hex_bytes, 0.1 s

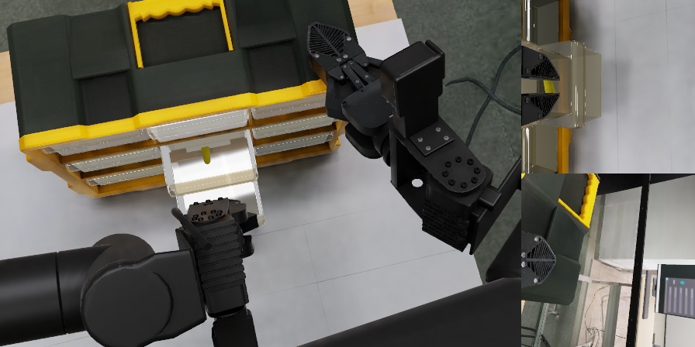R 69 631 296, -45 39 80, 87 0 49, 0. L -58 822 130, -7 93 35, -98 0 -19, 17. Camera 960, 0 98 22, 100 0 0

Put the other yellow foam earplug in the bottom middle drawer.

800800800800800800FFF7F67F589C800800800FD6
